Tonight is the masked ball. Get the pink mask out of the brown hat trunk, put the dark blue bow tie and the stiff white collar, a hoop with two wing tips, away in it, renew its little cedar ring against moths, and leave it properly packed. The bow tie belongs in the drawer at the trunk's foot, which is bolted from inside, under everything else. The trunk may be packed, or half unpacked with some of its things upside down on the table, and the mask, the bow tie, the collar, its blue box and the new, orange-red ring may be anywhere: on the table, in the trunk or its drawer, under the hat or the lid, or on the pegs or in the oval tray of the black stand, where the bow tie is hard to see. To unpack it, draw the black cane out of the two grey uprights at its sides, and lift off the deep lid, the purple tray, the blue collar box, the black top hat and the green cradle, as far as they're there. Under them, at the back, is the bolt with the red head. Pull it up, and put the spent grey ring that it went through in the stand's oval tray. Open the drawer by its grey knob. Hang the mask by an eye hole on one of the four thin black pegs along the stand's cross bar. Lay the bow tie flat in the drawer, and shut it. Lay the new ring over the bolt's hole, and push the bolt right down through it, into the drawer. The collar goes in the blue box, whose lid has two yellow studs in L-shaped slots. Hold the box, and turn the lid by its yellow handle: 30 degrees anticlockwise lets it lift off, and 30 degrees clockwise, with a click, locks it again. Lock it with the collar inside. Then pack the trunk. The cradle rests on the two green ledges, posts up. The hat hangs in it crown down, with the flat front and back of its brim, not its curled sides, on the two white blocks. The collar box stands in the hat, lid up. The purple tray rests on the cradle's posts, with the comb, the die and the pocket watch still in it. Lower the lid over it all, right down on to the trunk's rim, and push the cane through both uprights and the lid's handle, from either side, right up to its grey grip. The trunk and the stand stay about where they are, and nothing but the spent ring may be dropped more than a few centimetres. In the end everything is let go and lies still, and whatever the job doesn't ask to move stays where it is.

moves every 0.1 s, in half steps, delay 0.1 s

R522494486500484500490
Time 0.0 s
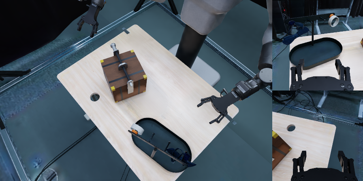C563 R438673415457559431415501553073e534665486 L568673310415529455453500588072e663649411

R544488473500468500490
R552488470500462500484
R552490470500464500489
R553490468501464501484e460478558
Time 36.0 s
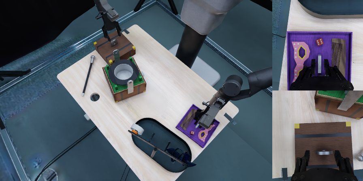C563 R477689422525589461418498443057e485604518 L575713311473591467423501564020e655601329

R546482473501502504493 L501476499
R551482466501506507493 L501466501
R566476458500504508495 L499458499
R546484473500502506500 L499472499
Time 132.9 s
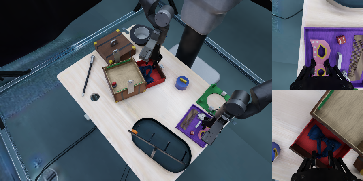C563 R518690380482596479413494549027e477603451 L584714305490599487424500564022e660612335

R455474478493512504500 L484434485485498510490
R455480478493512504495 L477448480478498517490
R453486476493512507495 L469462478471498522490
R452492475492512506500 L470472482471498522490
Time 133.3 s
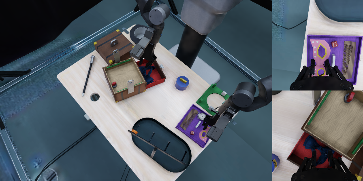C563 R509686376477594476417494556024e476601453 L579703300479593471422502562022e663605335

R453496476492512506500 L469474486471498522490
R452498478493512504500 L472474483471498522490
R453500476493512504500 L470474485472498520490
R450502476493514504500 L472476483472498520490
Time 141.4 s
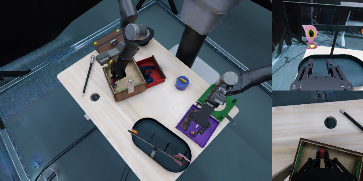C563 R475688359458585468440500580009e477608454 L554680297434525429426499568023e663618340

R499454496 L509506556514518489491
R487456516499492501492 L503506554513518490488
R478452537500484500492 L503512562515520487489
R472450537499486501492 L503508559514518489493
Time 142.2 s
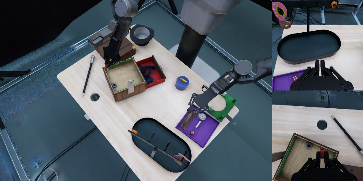C563 R467673373464585461425499567009e472599475 L554683319425547453444493583003e666602337

R479468530497488500492 L499510538510512493500
R476460541497482500492 L498514551513516490500
R464452554499482501492 L495512557514518489500
R478466531499488501492 L496508535508512494500
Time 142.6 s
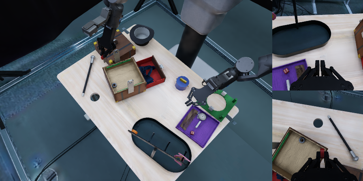C563 R463667380470585457418500558009e472597486 L554686328424555465452490587003e666600337

R479468530499488501492 L493506533507512496500
R476462541499482501492 L493512547513514493500
R462452553497482503492e521496573 L492512554515518490500
R478468531499488501492e515502545 L493506533508512494500
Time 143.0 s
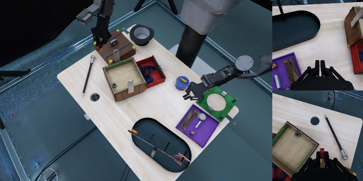C563 R458660388474585453412500548009e474594497 L553688337425562477460485591003e666599337

R492486511 L493508538508512494500
L491516561515520490500
L488512555514518491500
L488510552514516491500
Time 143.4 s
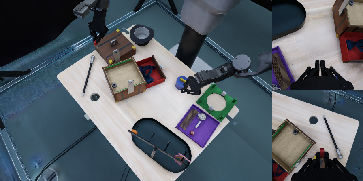C563 R458659390475585453411500546009e476595501 L552691346427568490469480593003e666601337

L488514567518520490500
L486510554514516494500
L486510551513516493500
L489516562517520489500
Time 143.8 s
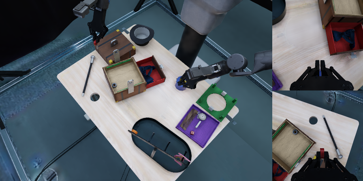C563 R457659390475584453411500546009e476595501 L551694360434574510481470594003e665608338

L488510552514516491500e497552511
L488512550513516493500e493558513
L491518564518520490500
L491514552514516491500
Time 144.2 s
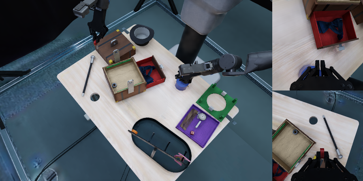C563 R458659390475584453411500546009e476595501 L550697371441577525490462592003e662617339

L485514550514516491500
L485522564518520487500
L485516552515516493500
L484518548515516493500
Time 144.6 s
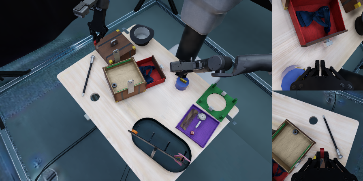C563 R458659390475584453411500546009e476595501 L547700382450577540498453588003e656628340

L485528550514518489500
L481524548514516491500
L488514527508510497500
L490514518506508497500
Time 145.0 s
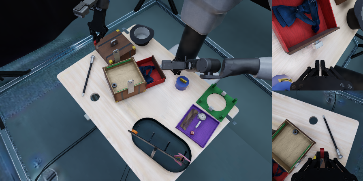C563 R458659390475584453411500546009e476595501 L545704390459576551505446584003e648637341

L490518521506508494500
L488516524508508494500
L490514518507508496500
L493512513504506496500e473498488
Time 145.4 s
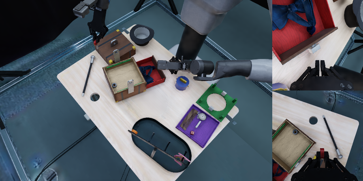C563 R458659390475584453411500546009e476595501 L543707393465575557507442581003e643640341

L494510514e476494485
L494510509501504499500
L496510510504504499500
L496508510504504499500
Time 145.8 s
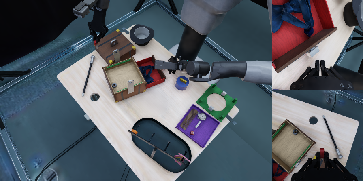C563 R458659390475584453411500546009e476595501 L542709395468574559508440580003e639640339

L497508511503504497500
L499506507e486496492
L499502504e491494492
hold
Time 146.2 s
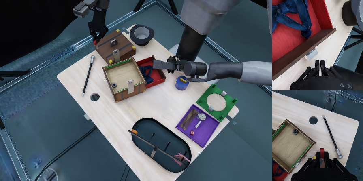C563 R458659390475584453411500546009e476595501 L542709397470573561509439579003e637640339

hold
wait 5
L486506494
L473512490
L453510485484502502500
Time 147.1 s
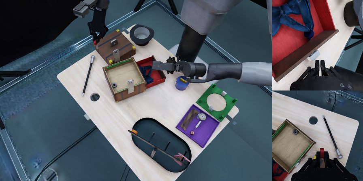C563 R458659390475584453411500546009e476595501 L540711396470574560509439579003e634641339

L440506478468502505500
L429496478465502507500e442510499
L429494478465502507500e436506496
L435498478466502506500
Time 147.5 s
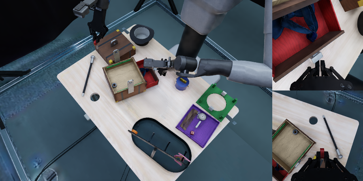C563 R458659390475584453411500546009e476595501 L527713390468586540510461591003e625644340

L448498485472502506500
L457498489479500504500
L476498496489500503500e467486488
L480498497493500501500e469476481
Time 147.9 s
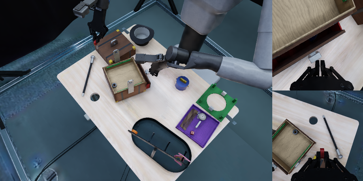C563 R458659390475584453411500546009e476595501 L519713387465590527511476596003e615644340

L480500486489502500500
L477500489490502502500
L482500496493502501500
L487500496493500501500e477484489
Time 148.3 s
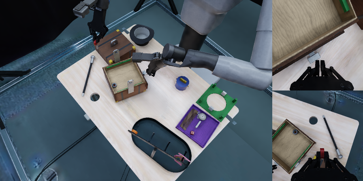C563 R458659390475584453411500546009e476595501 L516713385465591522512481598003e611642338

L487498496e476478485
L484498490
L483498492
L489498497
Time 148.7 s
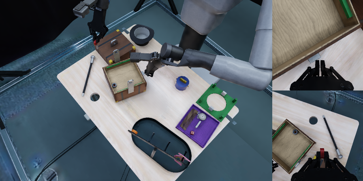C563 R458659390475584453411500546009e476595501 L513713384465592520512483598003e608639337

L493498499e489488492
L493498499e491488492
L494496497
L496498496
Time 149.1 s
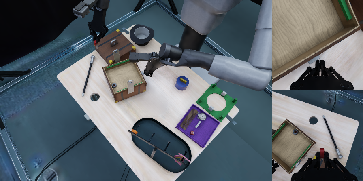C563 R458659390475584453411500546009e476595501 L513713385465592520512483598003e607638336

L496498496
L496496496
L496496496
L494496497
L494498497
L494498497
L496496496
L496496496
L494496497
L494498497
L494496497
L496496496
L496498496
L494496497
L494496497
L494496497
L496498496
L496498496
L494496497
L494496497
L496498496
L516480504500498500508
L533460512500496500508
L514428506499488504529
L486404492496480510524
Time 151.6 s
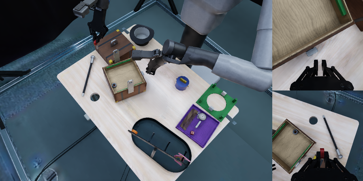C563 R458659390475584453411500546009e476595501 L517706385464592517507484598018e609637335

L455398478490480518515e484482490
L440406472486484520500e469480492
L435434472483488517500
L433454479486490517500
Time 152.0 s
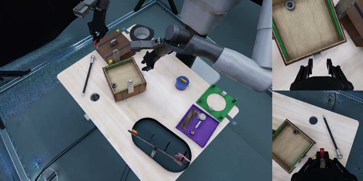C563 R458659390475584453411500546009e476595501 L506688379452588503495494600033e606635334

L439470479489490514500
L436488477492486511500
L435506475492484511500
L435514475493484510500
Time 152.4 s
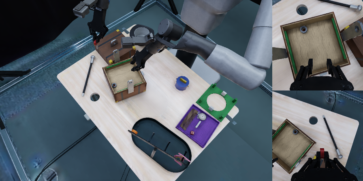C563 R458659390475584453411500546009e476595501 L491685372443582489484501599033e598637338

L442526477496484510500
L449530475499484510500
L463532478499486507500
L472524483499488504500
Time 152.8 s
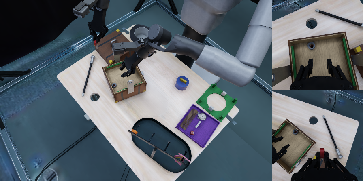C563 R458659390475584453411500546009e476595501 L481690366439577481472502596033e593639341

L479516487500490506500
L481510487499490507500
L487510487499492507500
L490508493500494506500
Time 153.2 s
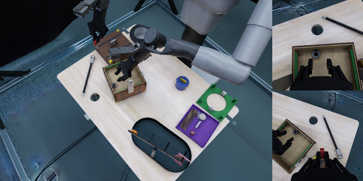C563 R458659390475584453411500546009e476595501 L477691363437574476466502594033e591640343

L493508493500496503500
L491506494500496503500
L490506496500494506500e500514514
L490506496500494506500e500516514
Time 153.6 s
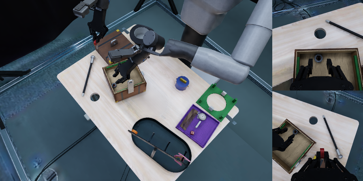C563 R458659390475584453411500546009e476595501 L476692360436571472462502593033e591641344

L494506500
hold
hold
L499502504
